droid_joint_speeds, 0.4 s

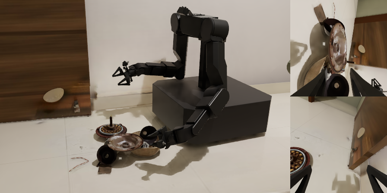R joints 4 12 4 -105 6 2 32, 444 -237 299, 93 -2 -36, 10 -95 31, 99. L joints 10 -23 14 46 88 -23 -60, 441 368 152, 71 -61 -35, 18 -32 93, 40. Camera 960 1679 902, -33 -88 -34, -94 35 0

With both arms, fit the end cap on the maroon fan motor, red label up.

[0.00, 0.00, 0.00, 0.00, 0.00, 0.00, 0.00, 0.01, 0.16, 0.08, -0.02, -0.35, 0.04, -0.06, -0.04, 0.60]
